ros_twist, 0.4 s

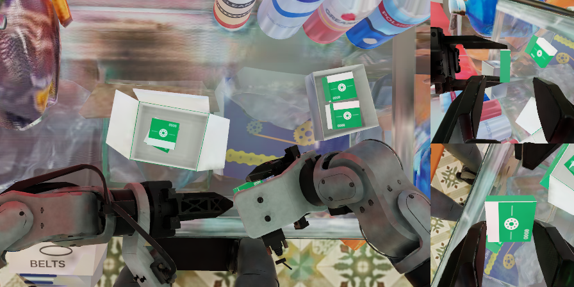R 248 -83 98, -21 45 -87, 92 38 -2, 37. L 234 -25 117, 3 -87 -49, -18 48 -86, 43. Camera 301 3 699, 1 -5 -100, 3 -100 5

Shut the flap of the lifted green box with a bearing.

right_twist: {linear: {x: 0.010, y: 0.008, z: 0.007}, angular: {x: -0.05, y: -0.06, z: 0.03}}
right_gripper: {position: 0.026}
left_twist: {linear: {x: -0.001, y: 0.013, z: 0.004}, angular: {x: 0.04, y: -0.02, z: 0.01}}
left_gripper: {position: 0.042}
